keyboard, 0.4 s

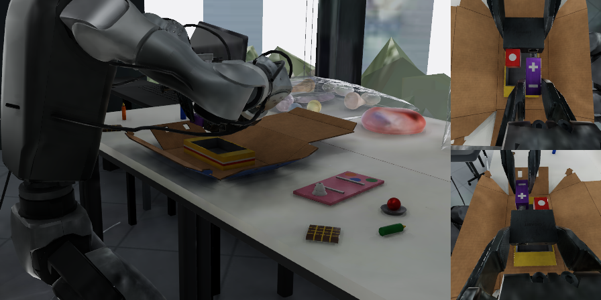R 0 251 1055, -44 57 70, 85 1 53, 56. L -54 246 1113, 31 82 -48, -84 0 -54, 20. Camera 326, 0 27 96, 100 0 0

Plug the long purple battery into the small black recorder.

R> x11 L> d3 s5 x12
